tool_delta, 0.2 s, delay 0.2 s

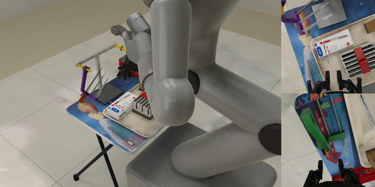R 220 759 1262, -5 100 4, -84 -2 -54, 31. L -56 636 955, -22 93 30, 82 1 57, 14. Camera 860, 0 61 80, 100 0 0

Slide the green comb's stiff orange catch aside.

R500501506499500485499 L500500500500500500499
